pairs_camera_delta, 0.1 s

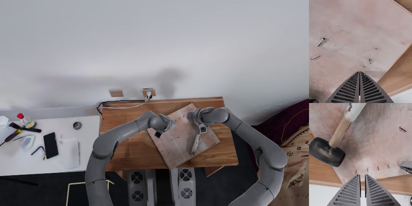R 233 87 1322, -12 5 99, -97 22 -13, 11. L 105 139 1359, 23 10 97, -82 -52 24, 0. Camera 1302, -1 -47 -88

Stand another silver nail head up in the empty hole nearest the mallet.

R: position x=+0 y=+0 z=+0 grip=+1 | L: position x=+2 y=+2 z=-1 rotation rx=-0.3 ry=+0.2 rz=+0.1
